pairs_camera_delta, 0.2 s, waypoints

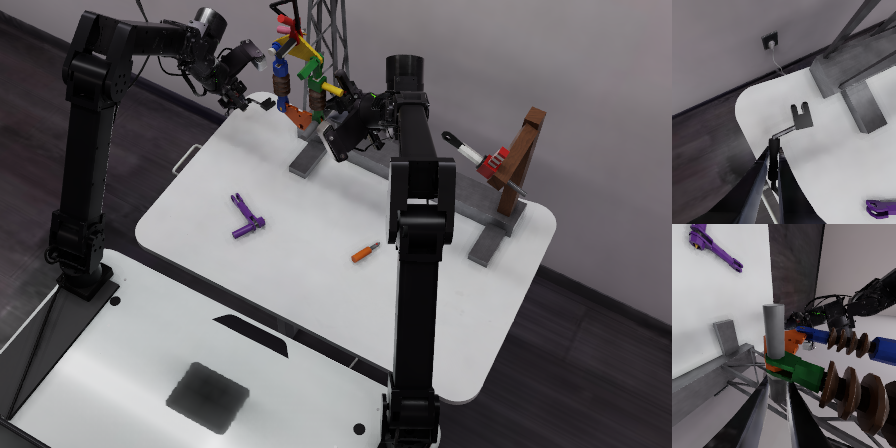R -13 -205 1393, -73 -10 67, -43 -70 -57, 18. L -194 -253 1587, 41 32 85, 54 66 -52, 11. Camera 1233, 0 -57 -82

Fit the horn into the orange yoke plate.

R: position x=+0 y=+0 z=+0 rotation rx=-0.1 ry=+0.0 rz=+0.0 grip=-18 | L: position x=-5 y=+15 z=-29 rotation rx=-4.9 ry=+0.3 rz=-3.7 grip=-11
